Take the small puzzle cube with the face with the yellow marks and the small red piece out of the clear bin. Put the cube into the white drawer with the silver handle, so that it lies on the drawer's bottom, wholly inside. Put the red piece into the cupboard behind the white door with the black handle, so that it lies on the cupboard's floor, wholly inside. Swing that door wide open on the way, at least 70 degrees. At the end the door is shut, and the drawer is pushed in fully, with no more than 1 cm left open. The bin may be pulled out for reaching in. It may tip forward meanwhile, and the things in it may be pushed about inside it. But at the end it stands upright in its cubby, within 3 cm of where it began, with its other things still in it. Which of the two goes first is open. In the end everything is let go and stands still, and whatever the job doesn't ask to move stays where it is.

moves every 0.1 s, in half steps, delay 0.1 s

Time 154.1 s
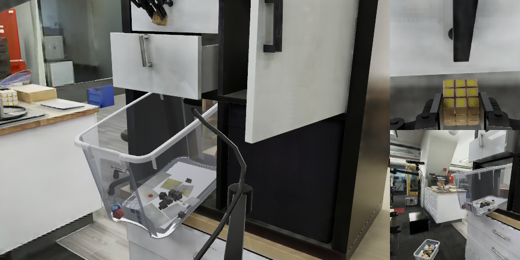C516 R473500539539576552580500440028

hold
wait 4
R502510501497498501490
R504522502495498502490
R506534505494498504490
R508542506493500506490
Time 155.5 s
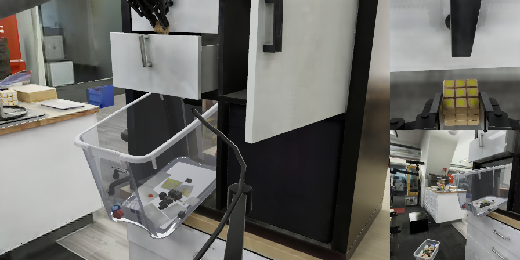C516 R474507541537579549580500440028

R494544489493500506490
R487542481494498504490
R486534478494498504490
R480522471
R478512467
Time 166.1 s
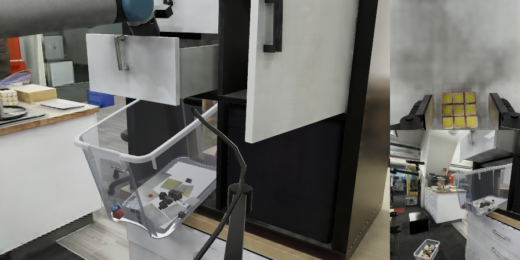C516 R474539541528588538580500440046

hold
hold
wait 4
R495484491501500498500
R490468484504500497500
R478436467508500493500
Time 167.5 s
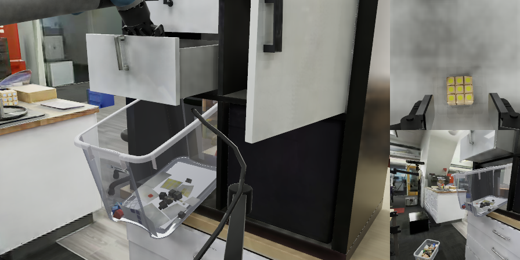C516 R469526535532585543580500440046

R485460475507500494500
R493478486
R497488492
R499494493
R500496496
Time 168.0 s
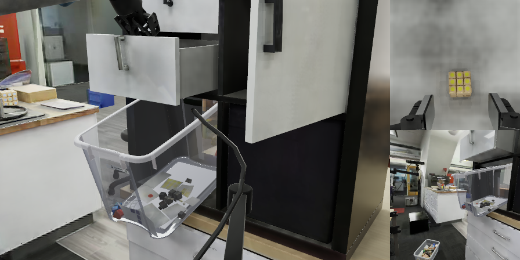C516 R467519531534582546580500440046

hold
hold
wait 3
R480468477507500494500
R460434453514500489500
R437408426521500483500
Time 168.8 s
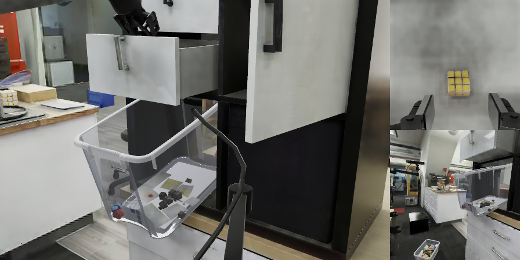C516 R466518530535581547580500440046

R422392408527500480500
R427416415524500482500
R439442427519500487500
R450468441513500491500
R459484450510500493500
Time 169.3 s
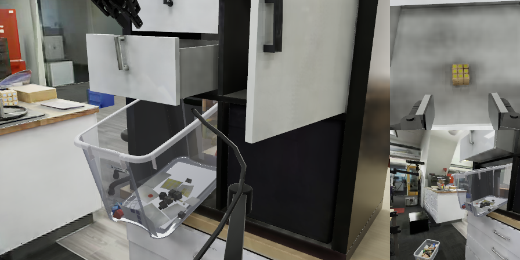C516 R456505518541572556580500440046

R465494457507500494500
R469498459507500494500
R468500461506500496500
R472500465504500495500
R473508468
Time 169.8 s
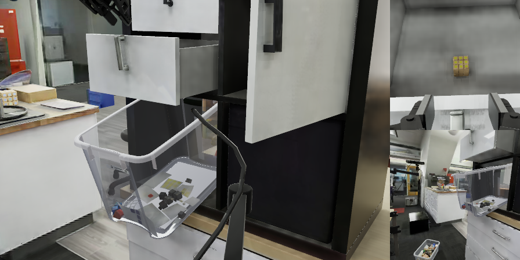C516 R451504512543568559580500440046

R476518471504500497500
R478526472
R480532473504500497500
R480534473504500497500
R480536473504500497500
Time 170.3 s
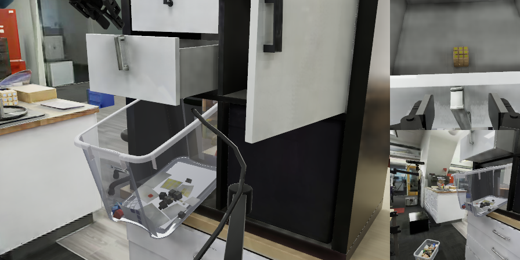C516 R447506507545567560580500440046

R479536475504500497500
R486538482
R491542491
R497546496
R501548503
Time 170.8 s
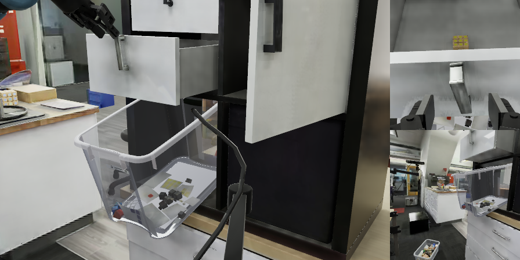C516 R445512504545565561580500440046

R503548504
R504550506
R504550506
R504546506
R509540513
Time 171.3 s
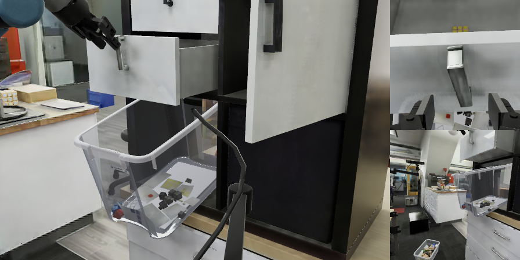C516 R445519504546565561580500440046

R514532522
R520528529
R523524535
R524518538
R527512541
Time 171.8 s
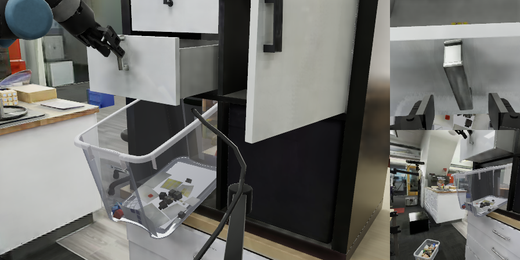C516 R448523507546565561580500440046

R527506541
R529502542
R523500535
R523500535
R524500538
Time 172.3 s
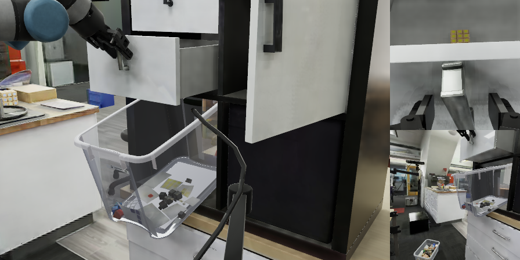C516 R452525512545565561580500440046

R525500541
R529500542
R528500544
R530500545
R526500539
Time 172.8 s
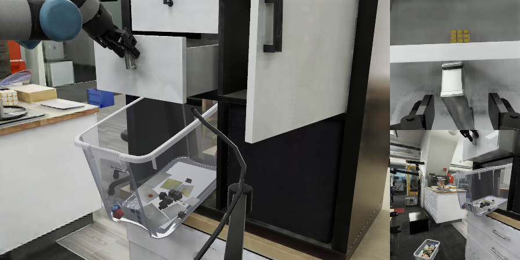C516 R456525518545565561580500440046

R526500539
R526500539
R527500541
R529500542
R529500542
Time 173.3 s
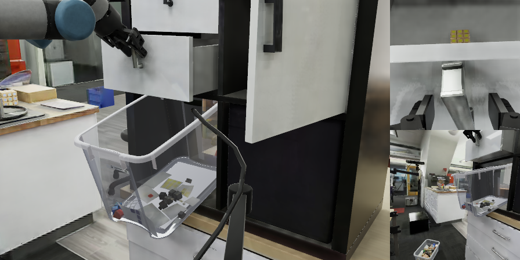C516 R460525523545565561580500440046

R530500545
R526500539
R526500539
R526500539
R527500541
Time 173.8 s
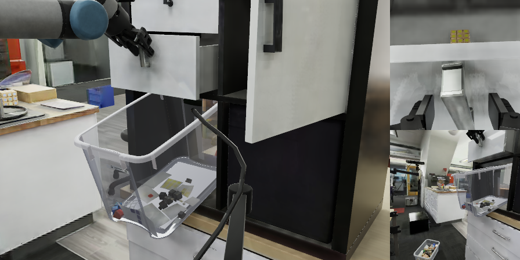C516 R464525529545565561580500440046

R529500542
R529502542
R530502545
R524502538
R524502538
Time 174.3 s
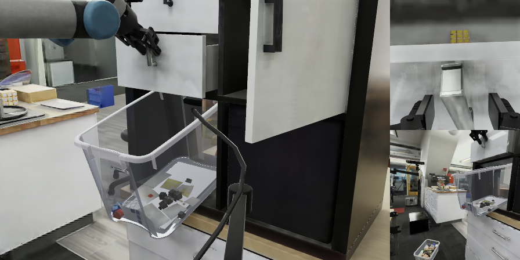C516 R468525534545565561580500440046

R523502535
R521502534
R521502534
R520502532
R518502528
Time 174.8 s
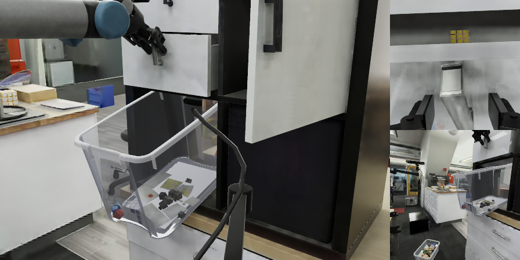C516 R471525539545565561580500440046

R516502527
R515502525
R514502522
R512502521
R511502519
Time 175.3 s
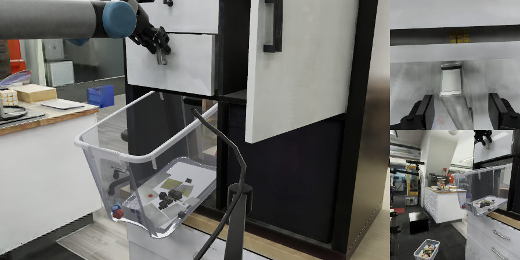C516 R474525542545565561580500440046

R509502518
R508502517
R507502514
R507502514
R505502513
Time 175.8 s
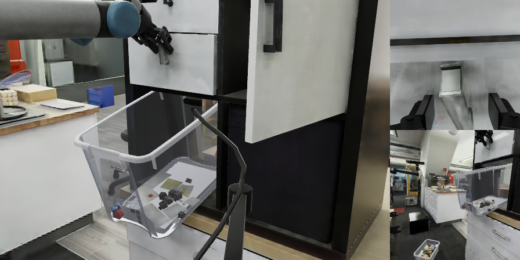C516 R475524544545565561580500440046

R505502513
R506502511
R506502511
R504502511
R504502511
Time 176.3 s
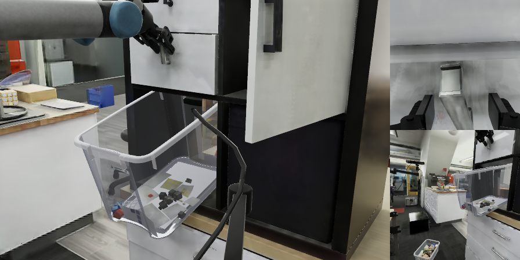C516 R476524545546565561580500440046

R504502511
R503502512
R503502512
R505502513
R503502512
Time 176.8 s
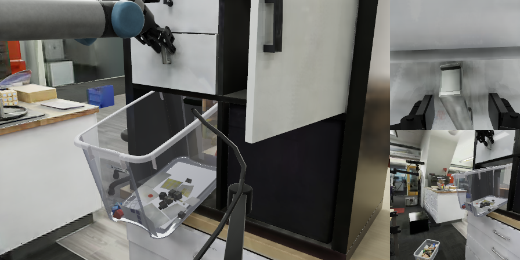C516 R477524546546565561580500440046

R504502511
R501502507
R501502507
R499502506
R499502506
R498502504
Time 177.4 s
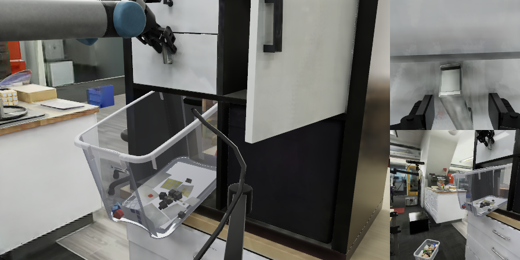C516 R478524547546565561580500440046

R498504504
R498502504
R499502502
hold
hold
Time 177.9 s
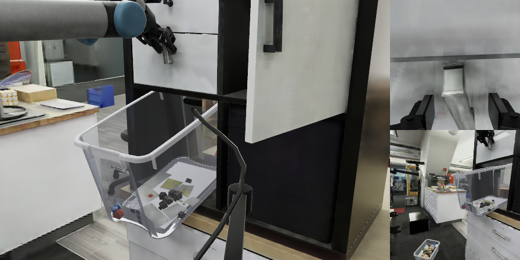C516 R478525548545565561580500440046

R492502489500500500495
R485502480500500500495
R476504471500500500495
R472502465
R469500461
R469500459500500500500
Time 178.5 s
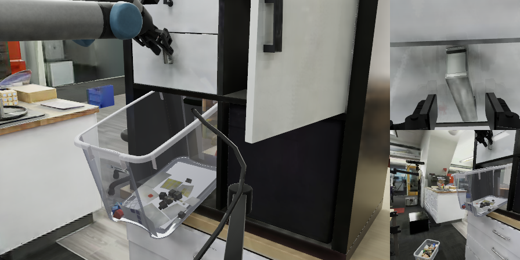C516 R475526546545565561580500440041

R469498457
R474498461497500501500
R474498461497502501481
R472500460495502502481
R471502458495502502481
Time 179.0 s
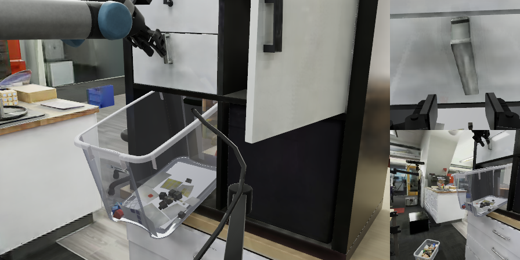C516 R471526541545566560580500440041

R469502457494502504490
R468504456494500504495
R467504458494500504500
R467504458494500504500
R471502462495500502500
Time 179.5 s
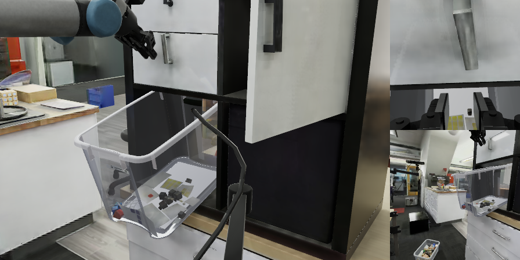C516 R466527535544569558580500440022

R473502463495502502482
R476502467495502502482
R478502467495502502482
R479502470
R478502472495500502495
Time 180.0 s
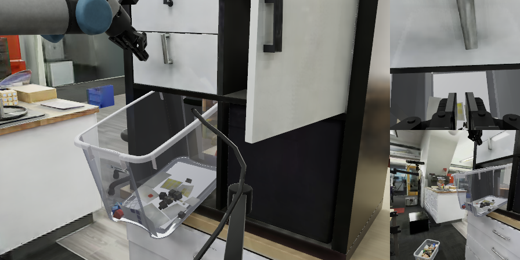C516 R462528531543571556580499440007

R479502475
R482502478
R483502479
R484502482497500501496
R486500482497500501514
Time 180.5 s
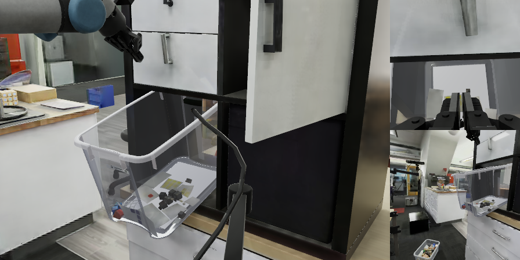C516 R459528528542573554580499440004

R488500483
R487500485
R489500486
R489500486498500499490
R491500487498500499486
